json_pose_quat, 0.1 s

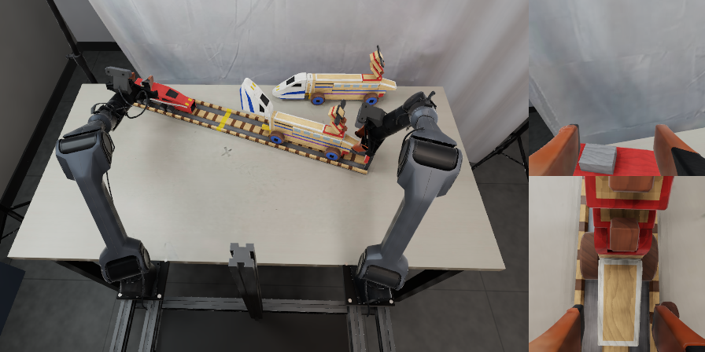R 409 -306 94, 17 47 -87, 95 -32 1, 51. L 611 394 151, 96 -16 -21, -18 -98 -6, 53. Camera -192 -49 903, 50 3 -86, 3 -100 -2
{"right": {"position": [0.409, -0.306, 0.094], "rotation": [0.145, -0.784, -0.565, -0.211], "gripper": 0.051}, "left": {"position": [0.611, 0.394, 0.151], "rotation": [0.031, 0.773, -0.090, 0.627], "gripper": 0.053}}

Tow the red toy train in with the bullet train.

{"left": {"position": [0.609, 0.411, 0.129], "rotation": [0.064, 0.762, -0.111, 0.634], "gripper": 0.055}}
